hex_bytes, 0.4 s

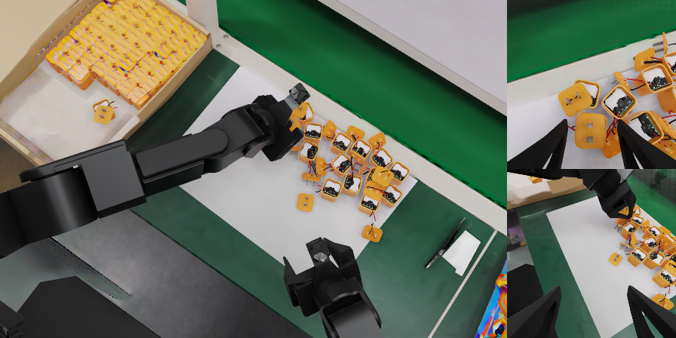R 88 1247 239, -34 59 73, 91 -1 42, 69. L 68 1343 498, 52 77 38, 59 0 -81, 52. Camera 1394, 0 96 29, 100 0 0

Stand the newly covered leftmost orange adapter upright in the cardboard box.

8008008008008008004D47967E38677EF8038187A2
